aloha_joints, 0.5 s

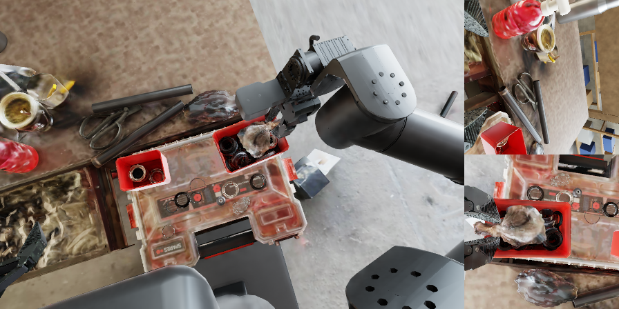R joints -28 -67 35 -137 14 50 90, 335 -245 152, -3 18 -98, 99 13 0, 21. L joints 56 8 49 -161 28 46 -34, 276 321 184, 79 -25 -56, -30 -95 -1, 95. Camera 170 -105 773, 19 -5 -98, -26 -97 0
[0.982, 0.148, 0.848, -2.816, 0.484, 0.811, -0.587, 1.00, -0.487, -1.171, 0.612, -2.400, 0.249, 0.876, 1.567, 0.22]

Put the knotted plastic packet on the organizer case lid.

[0.982, 0.148, 0.848, -2.816, 0.484, 0.811, -0.587, 1.00, -0.620, -1.067, 0.754, -2.376, 0.352, 0.951, 1.671, 0.00]
